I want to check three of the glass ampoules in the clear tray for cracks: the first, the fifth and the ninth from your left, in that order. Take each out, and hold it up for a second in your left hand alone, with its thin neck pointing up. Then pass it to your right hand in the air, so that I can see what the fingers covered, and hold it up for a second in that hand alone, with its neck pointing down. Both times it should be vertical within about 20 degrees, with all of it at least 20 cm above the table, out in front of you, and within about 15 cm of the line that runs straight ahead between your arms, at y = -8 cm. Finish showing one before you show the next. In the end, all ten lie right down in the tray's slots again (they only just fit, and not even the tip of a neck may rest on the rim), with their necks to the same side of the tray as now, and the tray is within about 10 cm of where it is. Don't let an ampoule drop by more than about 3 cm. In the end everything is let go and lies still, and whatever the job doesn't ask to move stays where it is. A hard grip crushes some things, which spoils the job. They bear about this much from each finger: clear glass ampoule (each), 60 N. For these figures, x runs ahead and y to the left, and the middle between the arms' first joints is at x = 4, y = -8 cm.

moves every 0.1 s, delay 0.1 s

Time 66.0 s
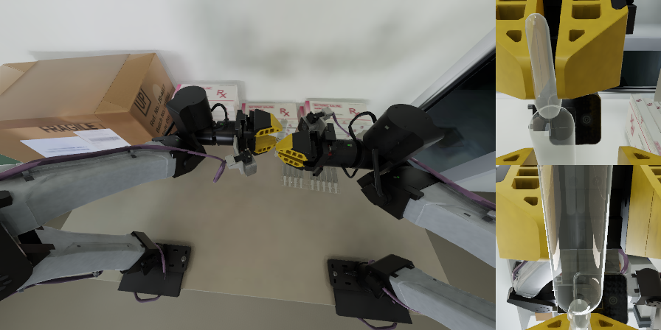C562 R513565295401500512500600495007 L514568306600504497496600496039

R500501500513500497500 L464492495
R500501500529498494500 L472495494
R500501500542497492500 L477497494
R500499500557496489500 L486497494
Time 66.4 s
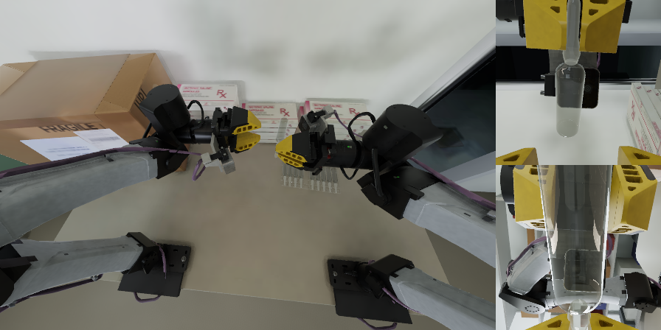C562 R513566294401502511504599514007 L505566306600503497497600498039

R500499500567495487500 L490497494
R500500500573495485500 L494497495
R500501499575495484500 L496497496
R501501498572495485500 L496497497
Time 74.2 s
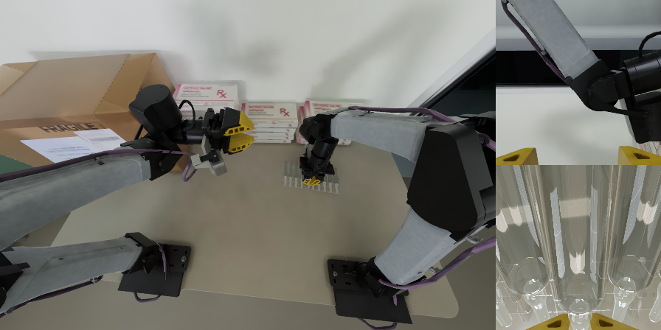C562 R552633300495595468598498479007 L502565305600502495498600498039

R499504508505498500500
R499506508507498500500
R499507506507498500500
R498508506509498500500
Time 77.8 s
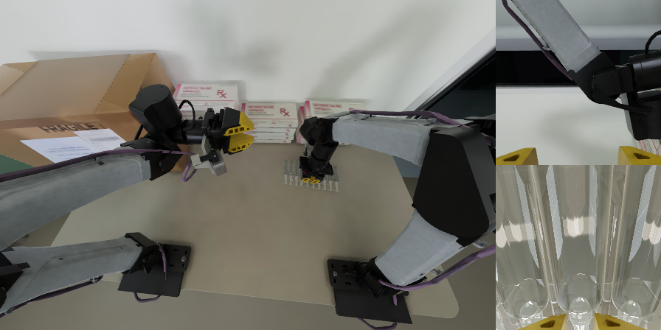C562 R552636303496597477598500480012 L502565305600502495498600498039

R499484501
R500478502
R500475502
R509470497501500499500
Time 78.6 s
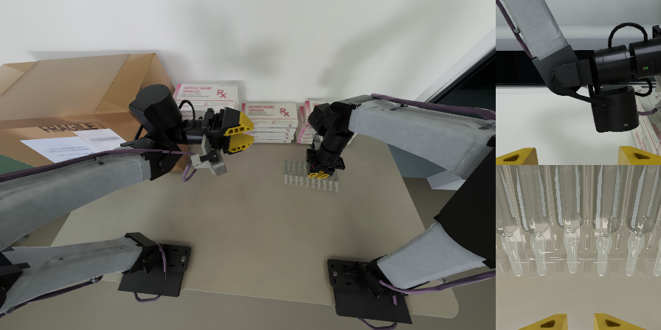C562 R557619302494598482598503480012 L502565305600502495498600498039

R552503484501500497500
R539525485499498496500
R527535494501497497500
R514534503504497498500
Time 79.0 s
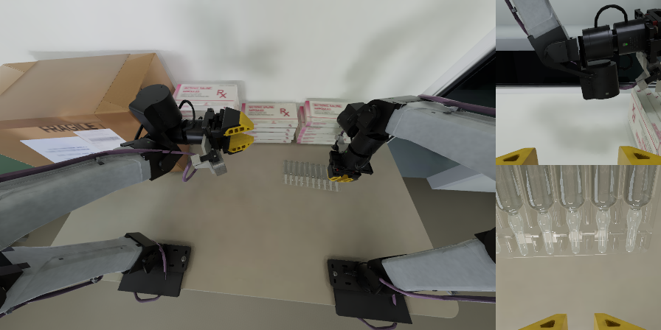C562 R569620297495598481597501478012 L502565305600502495498600498039

R508530507505498498500
R506522510505499498500
R506517509504500498500
R506512507
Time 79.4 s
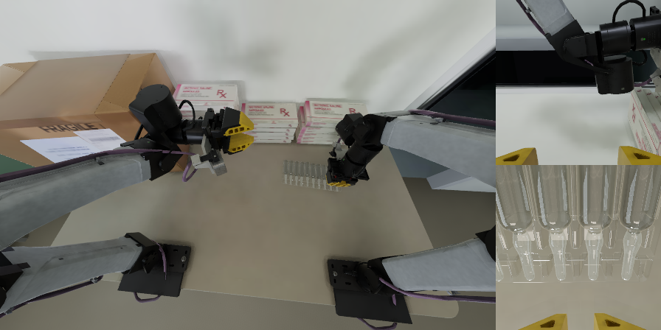C562 R570627297496599485598502481012 L502565305600502495498600498039

R506511504
R506510502
R506510501
R506510500
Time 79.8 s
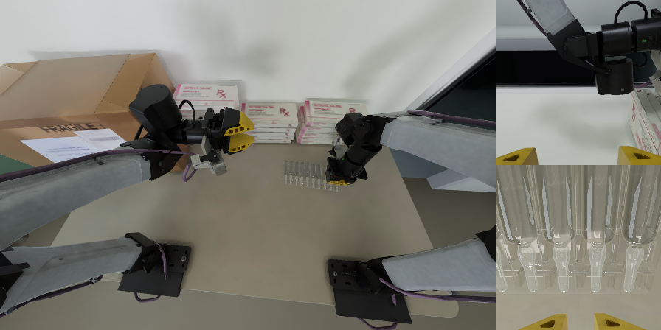C562 R570627298496599487598502481012 L502565305600502495498600498039

R505509499
R504507500
R502504500
hold
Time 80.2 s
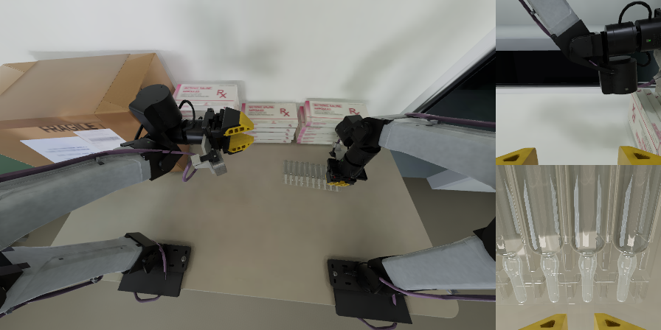C562 R572629298497599486598500480012 L502565305600502495498600498039

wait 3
R500502500
R501505501
R502508502
R503509503
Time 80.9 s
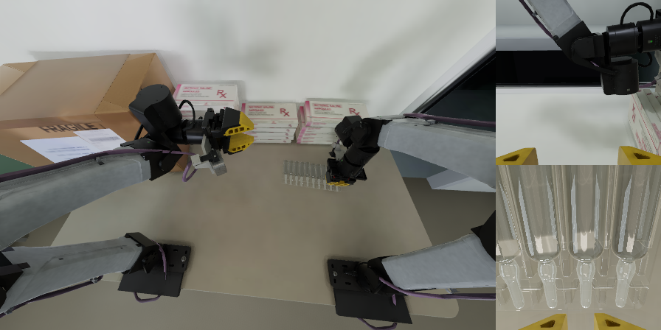C562 R572630298497599486598500480012 L502565305600502495498600498039

R503509503
R502508504
R501509502
R500509501
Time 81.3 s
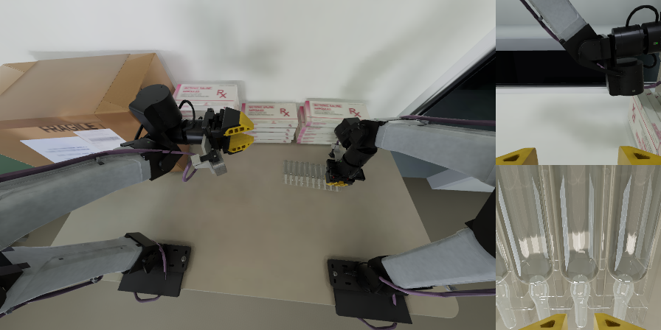C562 R573633299497599485598500480012 L502565305600502495498600498039

R500510500
R500508501
R500505501
R500503501
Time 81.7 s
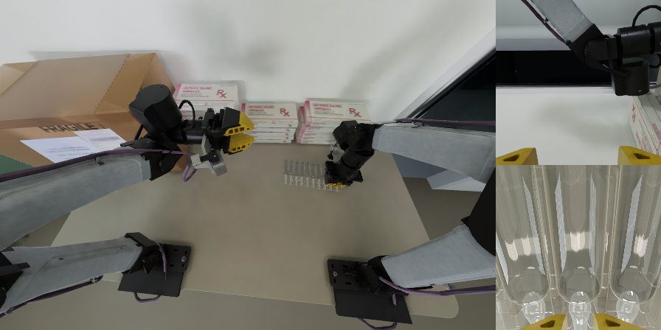C562 R573636299497599485598500480012 L502565305600502495498600498039

hold
hold
hold
hold
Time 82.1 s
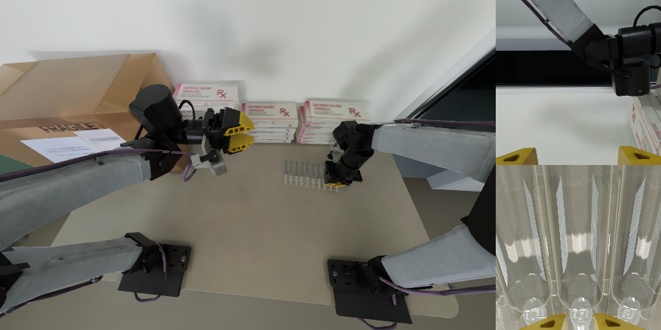C562 R573636299497599486598500480012 L502565305600502495498600498039

R500500499499500500493
R500500500499500500493
hold
hold
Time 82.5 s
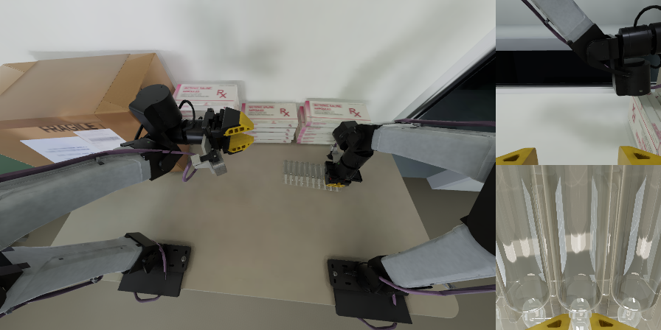C562 R573636299497599486598500480007 L502565305600502495498600498039

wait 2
R500496501
R500492503
R500484502
R500477502
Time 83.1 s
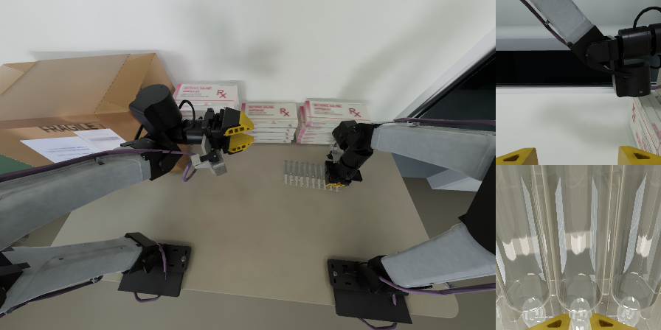C562 R573635299497599484598500480007 L502565305600502495498600498039

R491463502502500505500
R483451501504501509500
R468436499507501520500
R455426497509502529500
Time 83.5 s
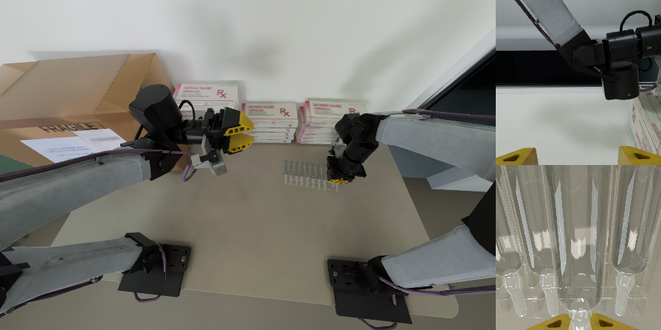C562 R571626301492599486598505480007 L502565305600502495498600498039

R442422492510502540500
R432421489510502547500
R426421487511502553500
R422420489512502557500
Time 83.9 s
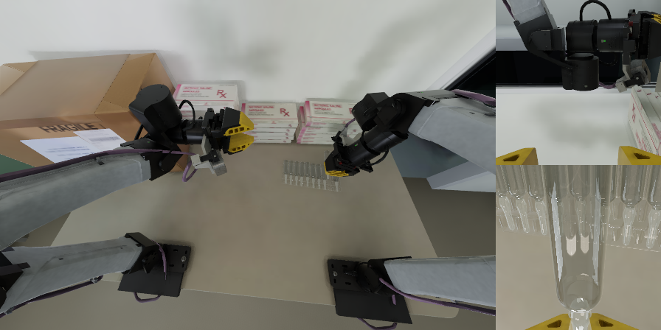C562 R555605299456590496588542480007 L502565305600502495498600498039

R421421490513502559500
R421424490512502559500
R426428492512501556500 L501500500
R432427495513501554500 L502500499
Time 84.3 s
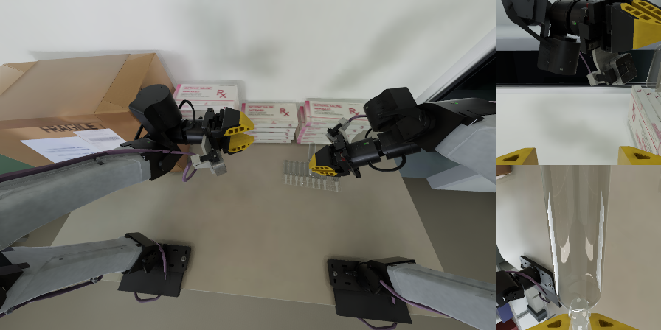C562 R537591296422562505560577480007 L502565305600502495498600498039

R443430500514501548500 L504500499
R450430502515500544500 L507500498
R458434501515499539500 L510500499
R463436497515498535500 L513500499
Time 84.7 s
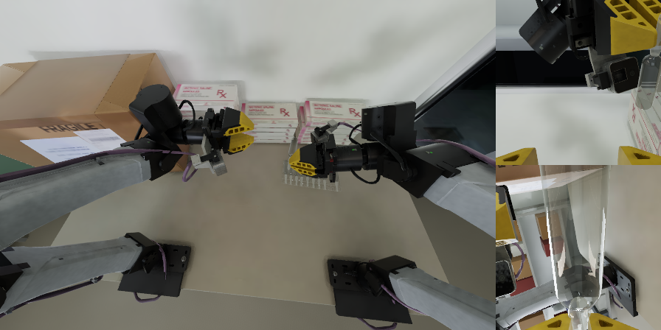C562 R523582296406531513529594482007 L503565304600502495498600498039

R472440494515498530500 L515499500
R480445492515498524500 L515497502
R489453493514498517500 L516495502
R495462495512499512500 L517494502
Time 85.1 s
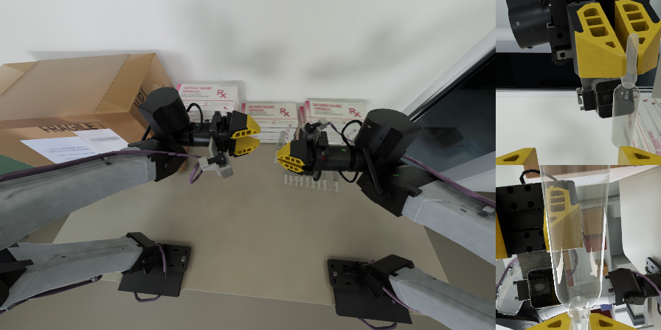C562 R515573296401508514506599487007 L507567303600503494497600497039

R497473494509499508500 L517494502
R497479493508498506500 L517494503
R498484492507498504500 L517493503
R498486492507498504500 L518493503
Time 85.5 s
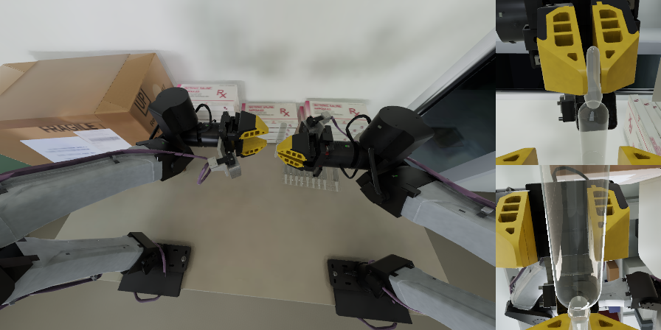C562 R514569297401504515502599490007 L511567303600503494496600496039

R498487493506498503500 L519493502
R499488494505499503500 L520493502
R500490496505499502500 L520493502
R500493497503499501500 L519493502
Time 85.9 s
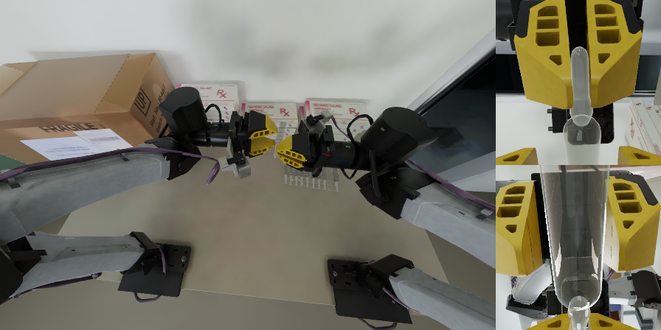C562 R514566295401500514500600494007 L516567303600504494496600496039

R500498499 L515494502
L512494502
L508493503
L506493502
